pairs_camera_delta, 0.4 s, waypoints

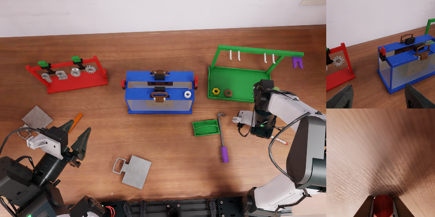R 382 91 801, 36 49 80, 44 -84 32, 17. L -227 53 567, 39 -77 51, 91 38 -13, 50. Camera 797, 0 -35 -94

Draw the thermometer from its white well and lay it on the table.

R: position x=+1 y=-2 z=+2 rotation rx=+0.2 ry=+0.2 rz=+0.3 grip=-17 | L: position x=+0 y=+0 z=+0 rotation rx=+0.1 ry=-0.1 rz=+0.0 grip=-1
